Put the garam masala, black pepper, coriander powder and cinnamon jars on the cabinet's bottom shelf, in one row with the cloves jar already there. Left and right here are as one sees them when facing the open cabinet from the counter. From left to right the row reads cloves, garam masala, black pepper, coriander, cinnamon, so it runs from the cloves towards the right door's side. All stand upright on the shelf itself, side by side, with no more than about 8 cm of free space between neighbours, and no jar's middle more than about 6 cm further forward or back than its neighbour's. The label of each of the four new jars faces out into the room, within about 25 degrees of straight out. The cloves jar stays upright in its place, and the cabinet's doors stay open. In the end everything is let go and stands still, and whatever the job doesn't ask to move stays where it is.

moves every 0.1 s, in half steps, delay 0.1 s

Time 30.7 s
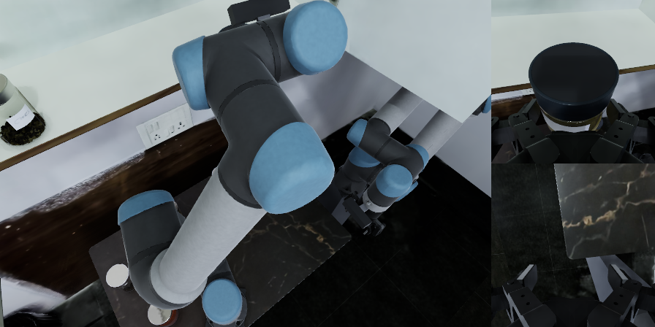C557 R595729337499600500451500587085 L497589372473562574594498535080

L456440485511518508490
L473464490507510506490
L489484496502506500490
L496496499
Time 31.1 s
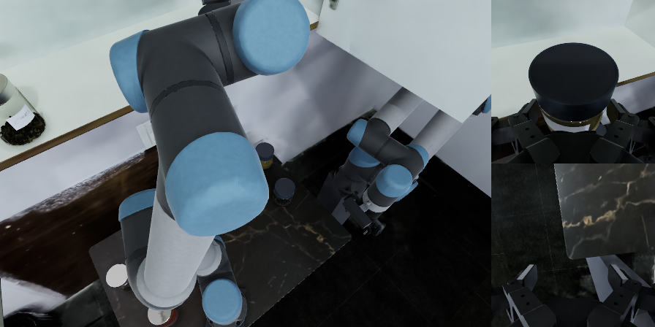C557 R595729337499600500451500587085 L491581370478557579596500527080

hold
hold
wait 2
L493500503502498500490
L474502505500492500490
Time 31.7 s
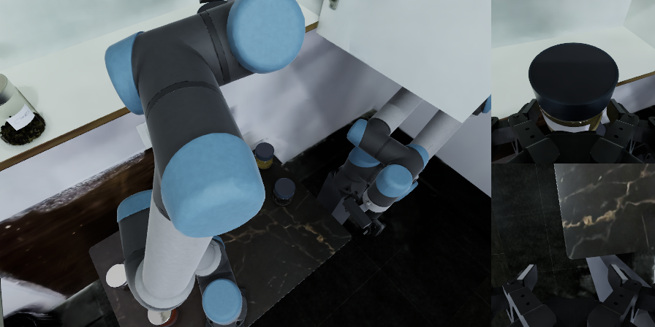C557 R595729337499600500451500587085 L491581370478558579596500527080

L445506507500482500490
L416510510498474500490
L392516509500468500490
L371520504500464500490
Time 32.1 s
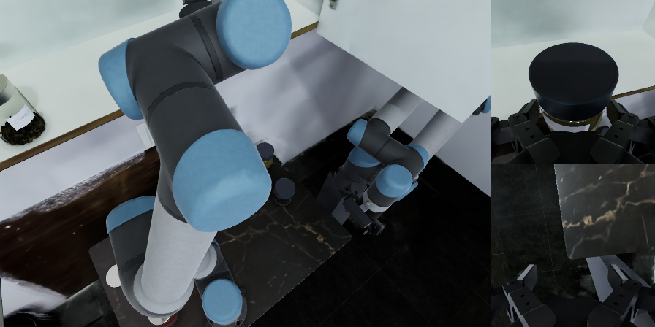C557 R595729337499600500451500587085 L478582371467558575592500540080

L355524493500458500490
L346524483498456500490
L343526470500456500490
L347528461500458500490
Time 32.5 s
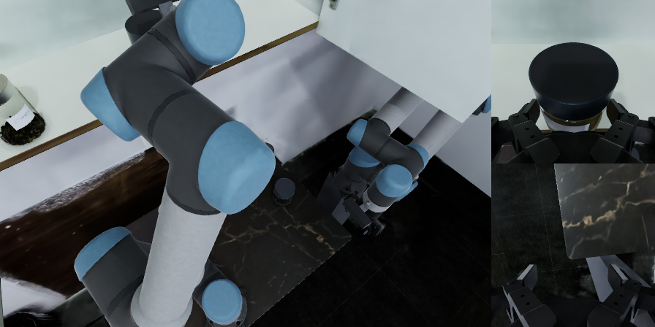C557 R595729337499600500451500587085 L451587369449558563578500563079

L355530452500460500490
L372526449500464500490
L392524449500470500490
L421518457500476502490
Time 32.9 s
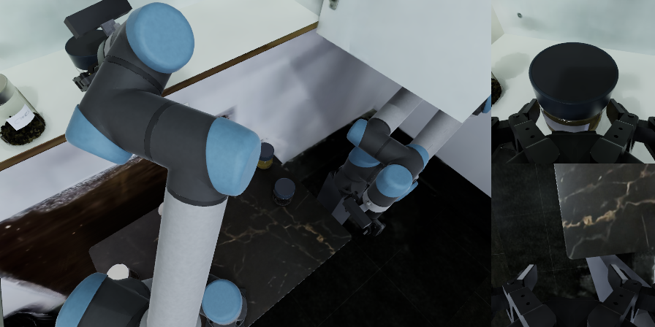C557 R595729337499600500451500587085 L427591360435558550561500579079

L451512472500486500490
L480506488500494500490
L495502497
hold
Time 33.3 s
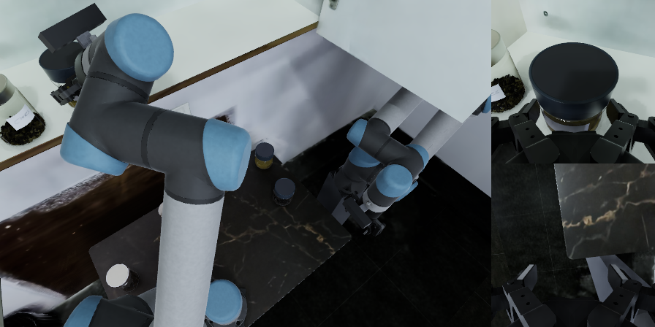C557 R595729337499600500451500587085 L421593357432558546556500583079

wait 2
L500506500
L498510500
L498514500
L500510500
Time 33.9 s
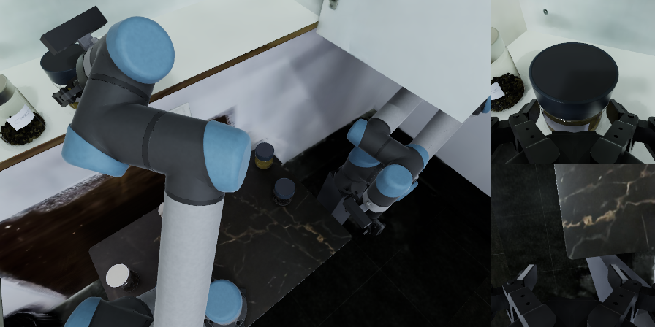C557 R595729337499600500451500587085 L420594357432558546556500583079

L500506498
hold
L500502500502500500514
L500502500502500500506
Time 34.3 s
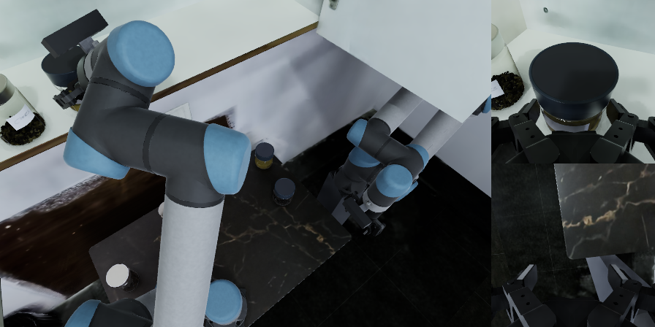C557 R595729337499600500451500587085 L420595356432558546556500583079

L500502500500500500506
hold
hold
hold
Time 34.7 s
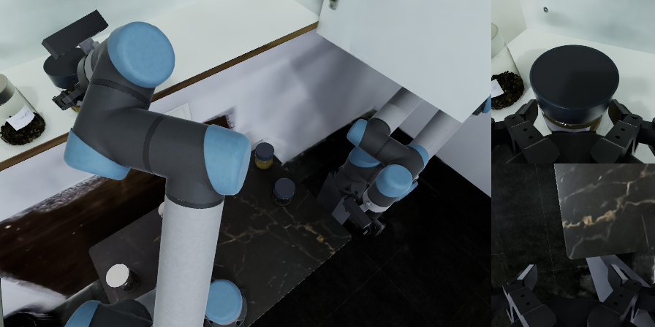C557 R595729337499600500451500587085 L420595356432558546556500583085

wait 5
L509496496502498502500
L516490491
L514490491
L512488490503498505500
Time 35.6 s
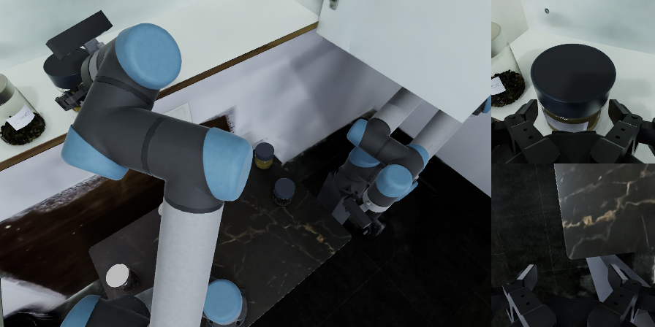C557 R595729337499600500451500587085 L422594355431557546555500583085

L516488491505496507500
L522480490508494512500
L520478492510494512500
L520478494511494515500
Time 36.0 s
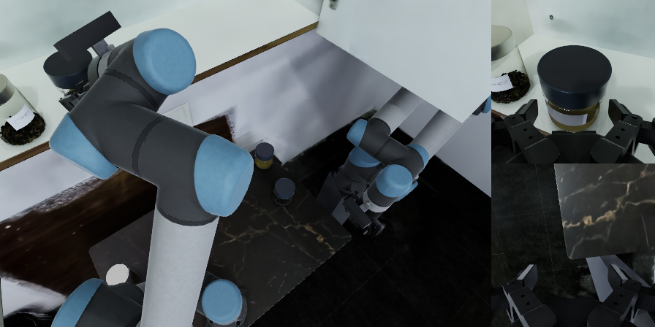C557 R595729337499600500451500587085 L425592353426550545553501585085

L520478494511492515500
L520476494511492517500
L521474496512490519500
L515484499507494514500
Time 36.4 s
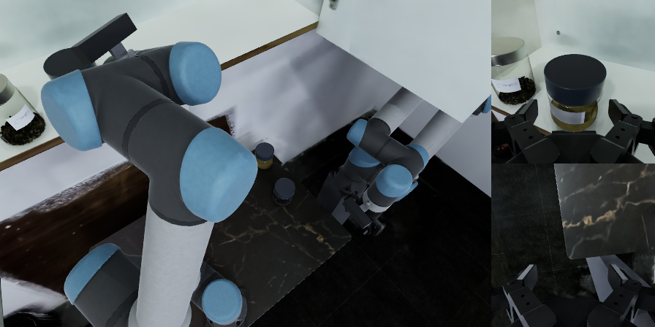C557 R595729337499600500451500587085 L428588352419539544548500588085

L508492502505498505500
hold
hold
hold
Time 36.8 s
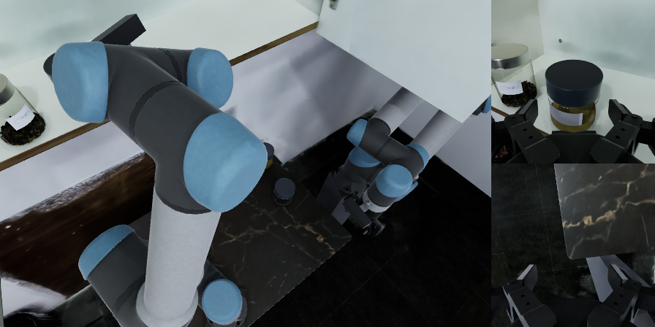C557 R595729337499600500451500587085 L429587352418537544547500588085

hold
L512506511500504500500
L547520532500514500500
L596538560500526500500
L640558575500538500500
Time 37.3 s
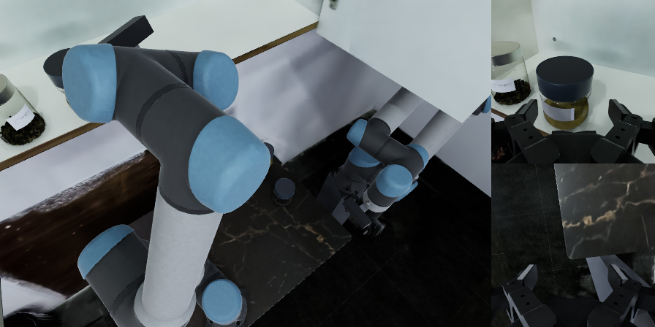C557 R595729337499600500451500587085 L437590357422536550554500584085

L670574575500546500500
L679584561500548500500
L671582541500546500500
L642572523500538500500
